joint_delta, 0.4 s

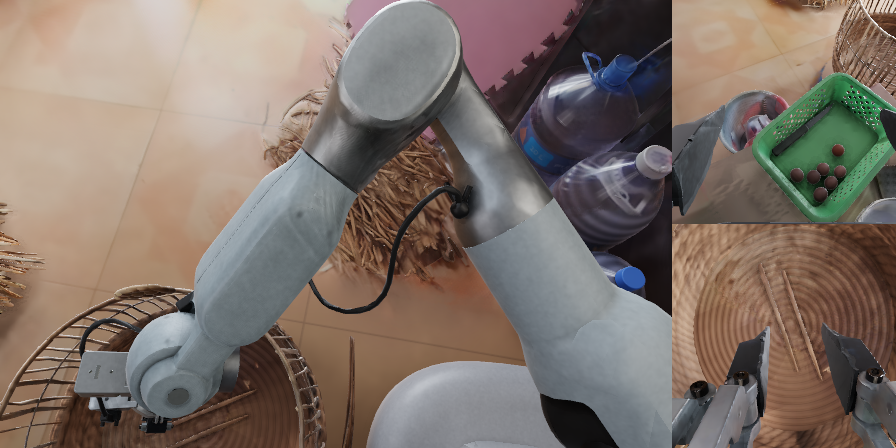R joints 55 42 -97 108 146 -24 38, 531 -134 470, 39 22 -89, 17 -97 -17, 32. L joints 143 -32 -138 -90 -50 34 79, 305 574 723, 71 -39 -59, -48 -88 -1, 92. Camera 252 -195 1189, 4 -35 -93, -99 -12 0

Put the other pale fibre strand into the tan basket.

R495483530511503491521501
